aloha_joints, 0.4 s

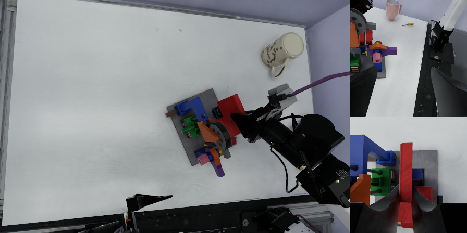R joints 27 83 67 -20 -3 11, 363 -103 188, 69 41 -59, 39 -90 -18, 14. L joints -15 33 29 9 63 -17, 142 108 277, 21 -98 5, -96 -19 19, 76. Camera 297 199 700, 12 -23 -97, -2 -97 23
[-0.258, 0.567, 0.512, 0.154, 1.101, -0.289, 0.93, 0.470, 1.453, 1.163, -0.345, -0.055, 0.184, 0.17]

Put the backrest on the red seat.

[-0.258, 0.567, 0.512, 0.154, 1.101, -0.289, 0.93, 0.473, 1.459, 1.122, -0.299, -0.054, 0.187, 0.00]
